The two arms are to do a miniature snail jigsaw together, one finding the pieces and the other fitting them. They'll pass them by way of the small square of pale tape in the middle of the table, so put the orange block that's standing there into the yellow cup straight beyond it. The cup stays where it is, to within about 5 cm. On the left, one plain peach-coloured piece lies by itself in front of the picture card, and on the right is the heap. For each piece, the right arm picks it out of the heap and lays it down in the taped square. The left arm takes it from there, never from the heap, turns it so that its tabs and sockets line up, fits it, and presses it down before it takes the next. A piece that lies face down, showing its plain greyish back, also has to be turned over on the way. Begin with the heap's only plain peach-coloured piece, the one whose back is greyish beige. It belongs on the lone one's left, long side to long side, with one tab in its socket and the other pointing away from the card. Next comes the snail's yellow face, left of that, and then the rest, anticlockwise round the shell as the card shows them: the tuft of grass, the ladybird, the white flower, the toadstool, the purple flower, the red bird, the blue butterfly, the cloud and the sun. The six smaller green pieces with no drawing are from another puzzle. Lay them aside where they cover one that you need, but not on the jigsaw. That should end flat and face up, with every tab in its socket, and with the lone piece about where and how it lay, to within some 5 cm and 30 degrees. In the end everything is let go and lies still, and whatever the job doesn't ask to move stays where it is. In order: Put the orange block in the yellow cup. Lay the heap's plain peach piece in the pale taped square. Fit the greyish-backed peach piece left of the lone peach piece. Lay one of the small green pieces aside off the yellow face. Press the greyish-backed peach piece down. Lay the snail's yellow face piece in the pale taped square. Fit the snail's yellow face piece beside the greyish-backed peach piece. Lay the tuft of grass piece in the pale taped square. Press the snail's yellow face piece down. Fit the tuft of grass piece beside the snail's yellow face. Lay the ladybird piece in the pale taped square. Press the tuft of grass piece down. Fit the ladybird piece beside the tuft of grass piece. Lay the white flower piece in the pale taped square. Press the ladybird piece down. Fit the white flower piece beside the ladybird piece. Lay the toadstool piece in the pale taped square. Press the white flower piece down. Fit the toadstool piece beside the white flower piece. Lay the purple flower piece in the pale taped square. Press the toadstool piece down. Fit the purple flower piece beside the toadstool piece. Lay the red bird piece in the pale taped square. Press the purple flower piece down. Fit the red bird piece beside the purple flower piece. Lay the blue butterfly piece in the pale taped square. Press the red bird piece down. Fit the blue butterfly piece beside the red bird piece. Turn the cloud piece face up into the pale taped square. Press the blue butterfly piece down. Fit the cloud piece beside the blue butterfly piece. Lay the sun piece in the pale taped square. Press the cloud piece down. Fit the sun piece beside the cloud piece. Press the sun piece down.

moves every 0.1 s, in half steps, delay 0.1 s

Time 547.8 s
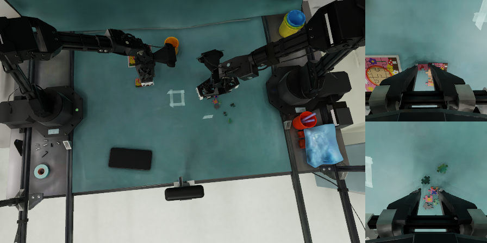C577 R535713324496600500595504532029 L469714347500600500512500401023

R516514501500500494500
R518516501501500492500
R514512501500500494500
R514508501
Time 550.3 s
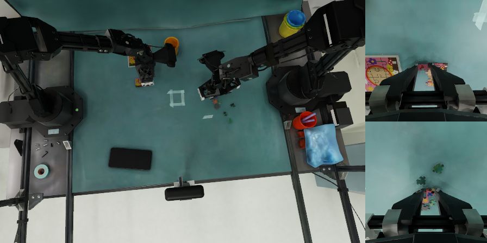C577 R536714324498600500595502532019 L469714347500600500512500401023

R506462500500500506500
R506472500
R500482500
R498490500
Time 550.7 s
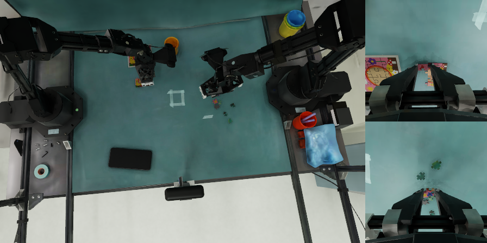C577 R537710324496600500595504532019 L469714347500600500512500401023

R496492500
R496490502
R496492500
R496496502
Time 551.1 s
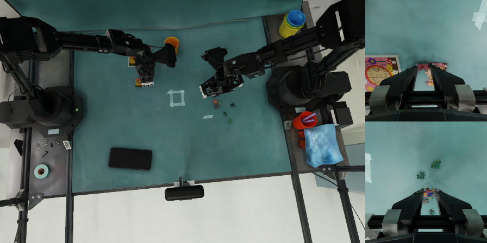C577 R537709324496600500595504532019 L469714347500600500512500401023

R496498502
R496498502
R496498502
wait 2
L500500500500500500514
L500500500500500500505
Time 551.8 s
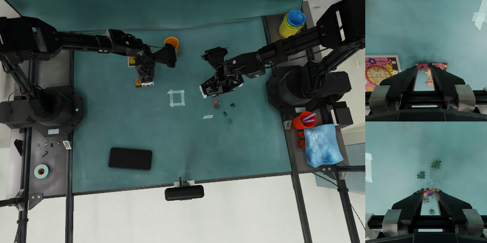C577 R537709324495600500595504532019 L469714347500600500512500401027

R496498500
hold
hold
hold
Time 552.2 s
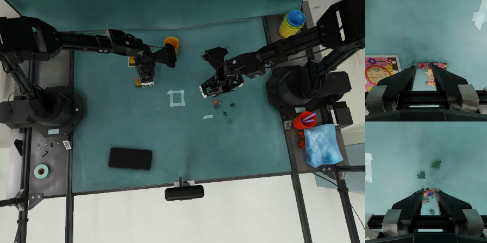C577 R537709324495600500595505532019 L469714347500600500512500401029

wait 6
L500500502500500500478
L502498502500500498478
L500500500500500500489
hold
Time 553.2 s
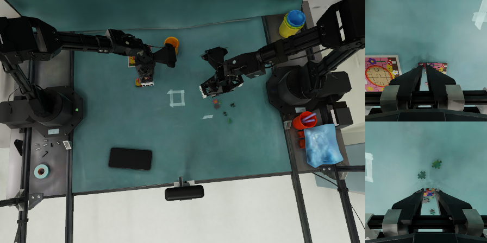C577 R537709324495600500595505532019 L469714347500600500512500401004

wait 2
L500504500
L496512498498500504500
L496512500
L496508500
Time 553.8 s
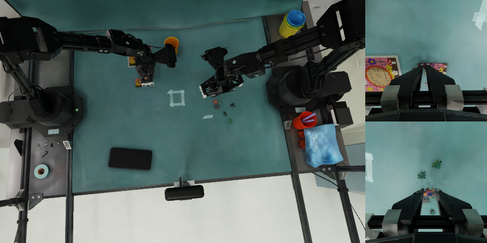C577 R537709324495600500595505532019 L469715347499600500512500401004

L498506500
L498506500
L496508500
L498506500
L496508498
L496508498
L496508498
L498506498
L498506500
L498506500
L496506500
L496506500
L498506498
L498506500
L498506500
L498506500
L498506500
L496506498
L496506500
L496506498
L498506500
L498506498
L500498500500500498500
L502490502502500496500
L506482502502500494500
L510474505503500490500
R488500499500482500500 L500470502505498490527
